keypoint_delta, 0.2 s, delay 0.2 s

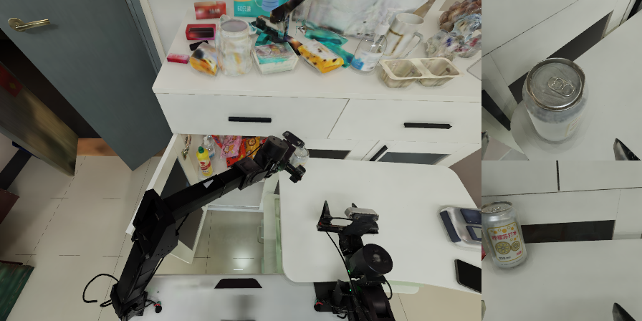R 309 590 223, 6 14 99, 99 7 -7, 88. L 175 574 388, 64 55 53, 65 -1 -76, 87. Camera 993, 0 83 55, 100 0 0

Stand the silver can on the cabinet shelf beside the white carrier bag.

R500500500 L528520520502500497496498504
